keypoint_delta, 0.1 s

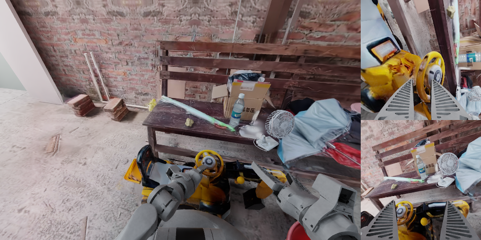R 313 438 297, 4 38 92, 95 28 -16, 119. L 113 650 437, 50 54 68, 42 -84 36, 42. Base. Camera 1059, 0 60 80, 100 0 0

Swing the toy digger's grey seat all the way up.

R500500500 L495491494501496502497504499 B500500500
